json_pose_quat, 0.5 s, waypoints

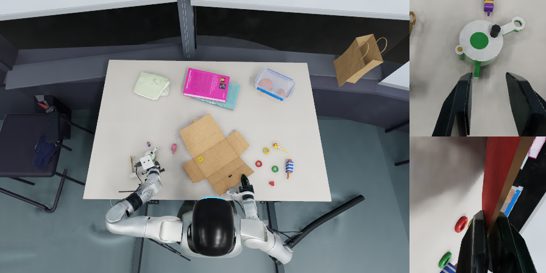R 221 -163 54, 89 3 -45, 43 28 86, 2. L 273 272 52, 64 24 -73, 41 -91 6, 29. Camera 57 32 1079, 33 -1 -94, 2 -100 1
{"right": {"position": [0.221, -0.163, 0.054], "rotation": [0.409, 0.505, 0.687, 0.325], "gripper": 0.002}, "left": {"position": [0.273, 0.272, 0.052], "rotation": [0.049, -0.907, -0.208, -0.363], "gripper": 0.029}}

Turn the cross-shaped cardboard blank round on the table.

{"right": {"position": [0.220, -0.163, 0.055], "rotation": [0.410, 0.505, 0.687, 0.325], "gripper": 0.000}, "left": {"position": [0.279, 0.286, 0.059], "rotation": [0.066, -0.904, -0.149, -0.395], "gripper": 0.030}}
